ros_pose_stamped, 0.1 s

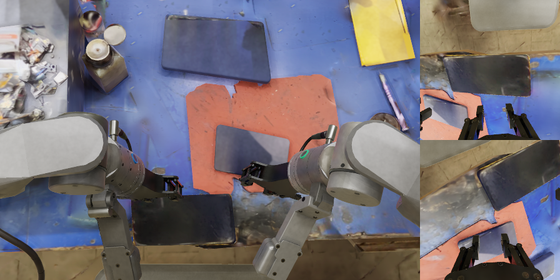R 303 -107 62, 10 33 -94, 28 90 34, 33. L 286 39 66, -1 -29 -96, 0 96 -29, 34. Camera 143 -7 875, 27 -3 -96, -1 -100 3
right_pose: {position: {x: 0.3033, y: -0.1072, z: 0.0624}, orientation: {x: 0.150, y: 0.973, z: 0.173, w: 0.025}}
right_gripper: {position: 0.0327}
left_pose: {position: {x: 0.2863, y: 0.0390, z: 0.0658}, orientation: {x: -0.001, y: -0.990, z: 0.144, w: 0.007}}
left_gripper: {position: 0.0340}

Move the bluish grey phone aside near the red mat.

right_pose: {position: {x: 0.3285, y: -0.1266, z: 0.0662}, orientation: {x: 0.156, y: 0.973, z: 0.167, w: 0.030}}
right_gripper: {position: 0.0338}
left_pose: {position: {x: 0.3100, y: 0.0121, z: 0.0687}, orientation: {x: -0.026, y: -0.989, z: 0.145, w: 0.007}}
left_gripper: {position: 0.0344}
